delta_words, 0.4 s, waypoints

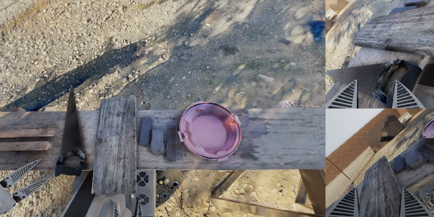R -152 616 -98, -20 24 95, 76 65 0, 80. L -515 624 27, 35 62 70, 51 50 -70, 65. Camera 746, -3 90 42, 100 4 0

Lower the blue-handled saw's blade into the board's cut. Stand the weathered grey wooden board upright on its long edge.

R left 39 down 67 near 18 tipaway 1 cw 3 tipleft 26 close 10 L right 23 down 32 near 10 tipnear 6 cw 14 tipleft 11 close 13
